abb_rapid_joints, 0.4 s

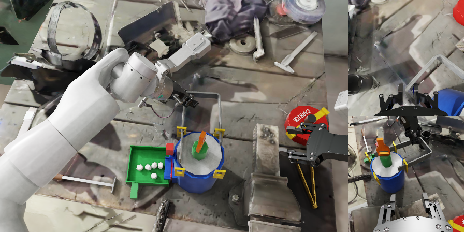R joints 95 65 -81 -98 68 38 50, 463 -115 272, 25 78 -57, 95 -31 0, 48. L joints -98 37 93 -73 -90 58 -8, 603 124 171, 44 -37 -82, -63 -77 1, 18. Camera 169 87 879, 46 7 -89, 16 -99 0
T_ROB_R: MoveAbsJ [95.0,65.2,-81.0,-98.0,68.2,38.4,50.1], vmax, fine, tool0;
T_ROB_R: g_MoveTo 48.1;
T_ROB_L: MoveAbsJ [-98.0,36.7,93.1,-73.1,-90.4,58.0,-7.6], vmax, fine, tool0;
T_ROB_L: g_MoveTo 17.9;

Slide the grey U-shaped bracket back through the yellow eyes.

T_ROB_R: g_MoveTo 48.4;
T_ROB_L: MoveAbsJ [-99.9,38.7,95.5,-77.1,-94.3,57.1,-4.0], vmax, fine, tool0;
T_ROB_L: g_MoveTo 0.0;
